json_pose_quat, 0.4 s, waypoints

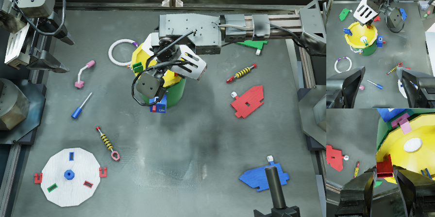R 62 -22 172, 21 -14 -97, 55 83 0, 24. L 4 217 308, 0 -64 -77, -100 0 0, 62. Camera -374 3 836, 44 2 -90, 3 -100 -1
{"right": {"position": [0.062, -0.022, 0.172], "rotation": [0.123, 0.285, 0.950, -0.035], "gripper": 0.024}, "left": {"position": [0.004, 0.217, 0.308], "rotation": [0.241, 0.666, -0.664, 0.239], "gripper": 0.062}}

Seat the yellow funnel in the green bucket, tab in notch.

{"right": {"position": [0.062, -0.023, 0.169], "rotation": [0.126, 0.286, 0.949, -0.038], "gripper": 0.000}, "left": {"rotation": [0.241, 0.665, -0.665, 0.239], "gripper": 0.063}}
